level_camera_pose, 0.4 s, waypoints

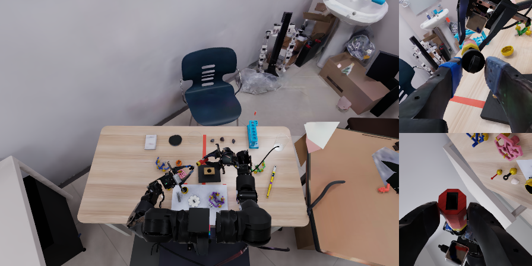R 12 1083 512, -91 38 14, 22 76 -62, 22. L -60 1063 456, 87 -7 49, 46 49 -74, 21. Camera 1249, -1 85 53, 100 2 0
R503771378409538514522576438022 L485766364587493549546549426021

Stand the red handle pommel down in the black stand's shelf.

R503771378409538514522576438000 L486766366587494549545550426000
